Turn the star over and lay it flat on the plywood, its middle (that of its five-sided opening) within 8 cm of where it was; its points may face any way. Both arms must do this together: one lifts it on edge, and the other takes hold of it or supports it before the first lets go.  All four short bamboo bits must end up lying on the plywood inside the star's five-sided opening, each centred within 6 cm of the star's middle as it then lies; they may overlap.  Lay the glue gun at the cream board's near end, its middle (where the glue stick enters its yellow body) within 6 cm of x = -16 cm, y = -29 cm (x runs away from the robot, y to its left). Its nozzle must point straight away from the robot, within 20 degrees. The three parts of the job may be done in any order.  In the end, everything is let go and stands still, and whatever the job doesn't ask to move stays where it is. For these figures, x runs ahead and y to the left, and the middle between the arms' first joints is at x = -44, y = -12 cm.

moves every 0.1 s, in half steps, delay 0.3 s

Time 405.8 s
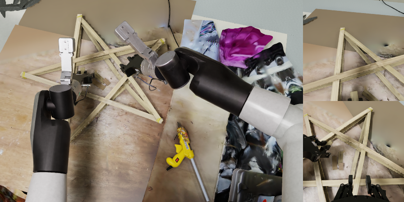C569 R480713363447570548567500575028e581654289 L442732364500571571600500500015e442681240

L504504498
L504504498
hold
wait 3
L502530500
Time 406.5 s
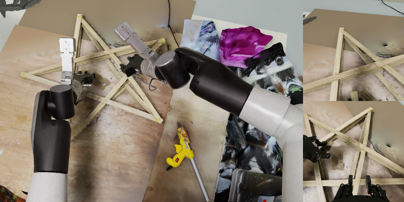C569 R480713363447570548567500575028e581654289 L443733364501571570600500499015e442681240

L504560500
L504546498
L502526500
L502520504
L500514502500500502515
L502500502500500502515
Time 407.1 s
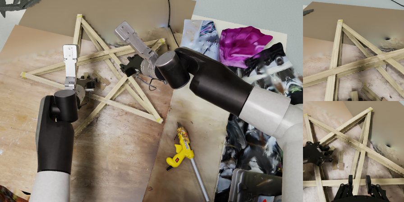C569 R480713363447570548567500575028e581654289 L443742364501571570600499499015e443681241

L500464504500500500512e480496498
L500436502e472498495
L495408489
L507400475
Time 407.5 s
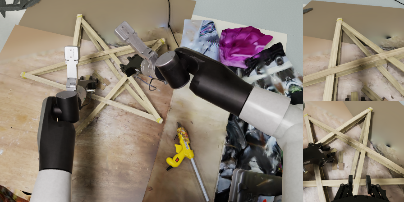C569 R480713363447570548567500575028e581654289 L445742363502572569600498500028e443681240

L519414444510500501500
L529428421516500502500
L530454415516500500500
L527456429516500498500e485540422
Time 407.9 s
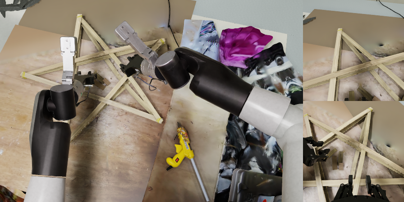C569 R480713363447570548567500575028e581654289 L447722358500570572600500499028e440685234

L511478459508498499500e481518457
L500494486
hold
hold
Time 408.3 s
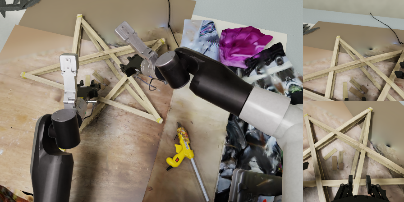C569 R480713363447570548567500575028e581654289 L452715345500563578600499500028e439693221

hold
hold
hold
hold
